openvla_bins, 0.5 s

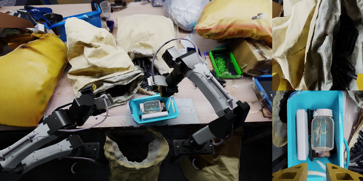R 122 8 780, -35 51 78, -14 -86 50, 18. L -178 24 774, 25 -48 84, 42 84 35, 84. Camera 926, -2 -50 -87

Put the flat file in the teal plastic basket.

128 128 128 127 128 128 48 128 128 128 128 128 128 227
